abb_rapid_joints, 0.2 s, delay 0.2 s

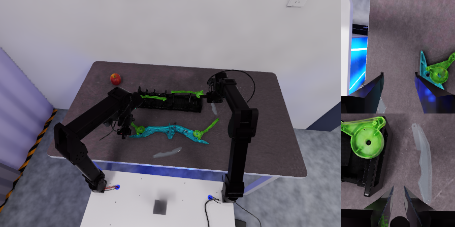R joints 4 125 109 -53 -7 -1, 503 -238 102, 33 16 -93, 15 -98 -12, 14. L joints -28 94 85 -89 -5 -126, 231 198 166, -9 14 -99, 99 12 -7, 42. Camera -180 -47 941, 57 4 -82, 7 -100 0
T_ROB_R: MoveAbsJ [4.3,124.7,108.6,-52.6,-7.1,-0.7], vmax, fine, tool0;
T_ROB_R: g_MoveTo 14.3;
T_ROB_L: MoveAbsJ [-28.4,94.3,84.7,-89.1,-5.0,-126.4], vmax, fine, tool0;
T_ROB_L: g_MoveTo 42.4;

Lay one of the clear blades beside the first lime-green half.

T_ROB_R: MoveAbsJ [3.1,123.1,103.5,-47.4,-7.2,-2.5], vmax, fine, tool0;
T_ROB_R: g_MoveTo 36.9;
T_ROB_L: MoveAbsJ [-28.3,94.3,84.7,-88.9,-5.0,-126.3], vmax, fine, tool0;
T_ROB_L: g_MoveTo 41.4;
